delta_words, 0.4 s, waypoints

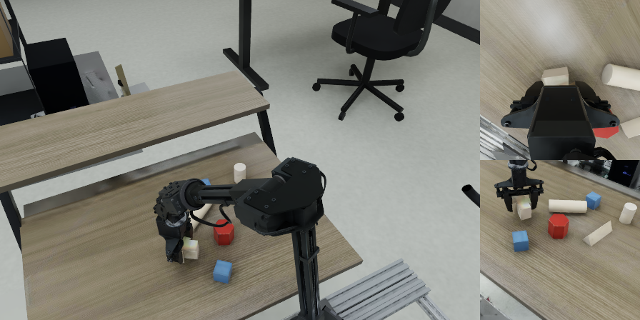R -113 626 414, 0 100 1, 25 -1 97, 45. Camera 668, 1 68 73, 100 -1 0

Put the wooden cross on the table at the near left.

R down 18 near 4 tipright 1 close 11
